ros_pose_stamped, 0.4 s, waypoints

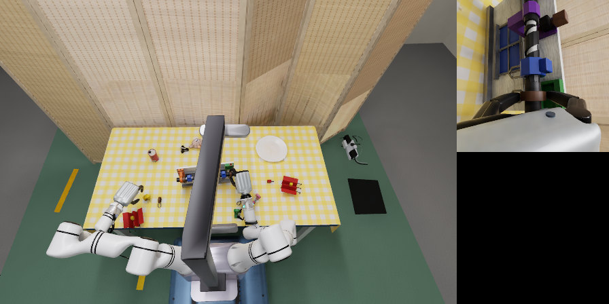R 430 -94 192, 66 58 -48, 59 0 81, 34, tips -7 72 133, -6 128 140, -14 89 85, -32 88 81, -51 93 79. L 331 373 193, 19 -32 -93, 87 -39 31, 33, tips 13 68 134, 16 123 141, 20 86 84, 37 87 77, 56 94 73. Camera -163 -44 1365, 53 -3 -85, -5 -100 1
right_pose: {position: {x: 0.4296, y: -0.0944, z: 0.1916}, orientation: {x: 0.504, y: 0.696, z: 0.498, w: 0.114}}
right_gripper: {position: 0.0338}
right_thumb: {thumb_x: -0.0073, thumb_y: 0.0723, thumb_z: 0.1335}
right_index: {index_x: -0.0056, index_y: 0.1279, index_z: 0.1404}
right_middle: {middle_x: -0.0138, middle_y: 0.0887, middle_z: 0.0853}
right_ring: {ring_x: -0.0319, ring_y: 0.0881, ring_z: 0.0811}
right_little: {little_x: -0.0510, little_y: 0.0932, little_z: 0.0785}
left_pose: {position: {x: 0.3305, y: 0.3729, z: 0.1925}, orientation: {x: 0.833, y: 0.520, z: -0.006, w: 0.190}}
left_gripper: {position: 0.0327}
left_thumb: {thumb_x: 0.0131, thumb_y: 0.0679, thumb_z: 0.1343}
left_index: {index_x: 0.0156, index_y: 0.1232, index_z: 0.1407}
left_middle: {middle_x: 0.0203, middle_y: 0.0865, middle_z: 0.0840}
left_ring: {ring_x: 0.0374, ring_y: 0.0875, ring_z: 0.0772}
left_little: {little_x: 0.0555, little_y: 0.0938, little_z: 0.0725}

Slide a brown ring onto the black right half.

right_pose: {position: {x: 0.4286, y: -0.0825, z: 0.1925}, orientation: {x: 0.503, y: 0.695, z: 0.500, w: 0.115}}
right_gripper: {position: 0.0000}
right_thumb: {thumb_x: -0.0073, thumb_y: 0.0721, thumb_z: 0.1336}
right_middle: {middle_x: -0.0139, middle_y: 0.0887, middle_z: 0.0854}
left_pose: {position: {x: 0.3306, y: 0.3728, z: 0.1927}, orientation: {x: 0.833, y: 0.520, z: -0.006, w: 0.191}}
left_gripper: {position: 0.0370}
left_index: {index_x: 0.0156, index_y: 0.1225, index_z: 0.1405}
left_middle: {middle_x: 0.0202, middle_y: 0.0865, middle_z: 0.0839}
